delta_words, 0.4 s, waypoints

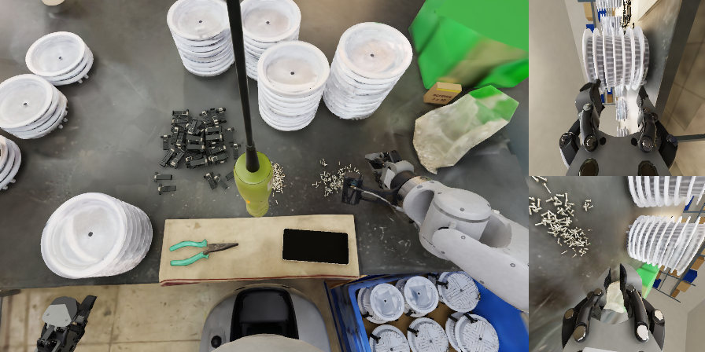R 269 576 243, -17 65 74, -6 -76 65, 14. L -399 609 -79, 25 9 97, -2 100 -8, 60. Camera 693, 0 95 32, 100 0 0

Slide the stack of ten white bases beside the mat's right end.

R right 46 down 26 away 94 tipaway 27 ccw 5 tipleft 4 close 1 L right 0 tipaway 0 open 1
